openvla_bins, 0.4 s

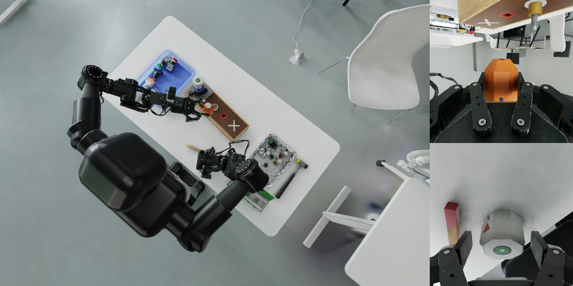R -62 106 1290, -42 9 90, -15 97 -17, 72. L -33 -152 1174, 97 12 23, 8 -98 18, 49. Camera 1316, 0 -18 -98

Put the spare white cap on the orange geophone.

128 127 126 132 107 132 213 128 128 128 128 128 128 17
